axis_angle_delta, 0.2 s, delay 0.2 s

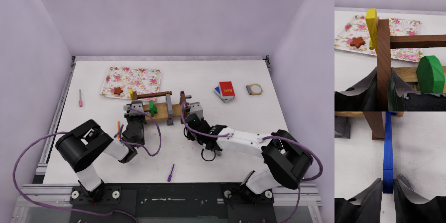R 269 -92 53, 71 14 -69, 20 -98 1, 14. L 348 154 124, 99 11 2, 11 -99 1, 14. Camera -189 24 952, 53 -1 -85, 0 -100 0

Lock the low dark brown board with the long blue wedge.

right position: 0.5 0.2 0.2; rotation: -0.29 0.95 0.07 0.7; gripper: 0.0
left rotation: 0.35 0.34 -0.87 0.1; gripper: 0.0
